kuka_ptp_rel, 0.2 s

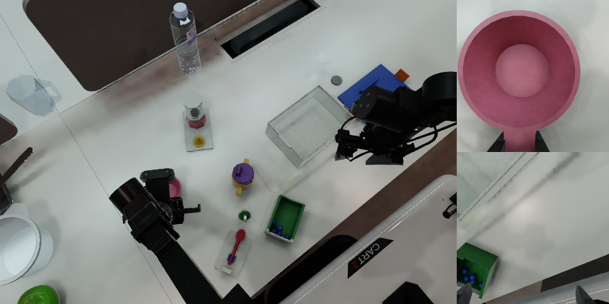R joints 41 91 80 -66 -5 80, 239 -74 136, 6 20 -98, -61 -77 -20, 76. L joints 9 107 72 -36 13 35, 408 329 26, 30 -17 -94, -47 -88 1, 20. Camera 206 291 772, 30 -21 -93, -57 -82 0

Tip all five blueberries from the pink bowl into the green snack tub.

R: GRIP(74.7)
L: PTP_REL {A1 0.01, A2 -0.08, A3 -0.28, A4 0.18, A5 0.02, A6 0.06}
L: GRIP(32.8)
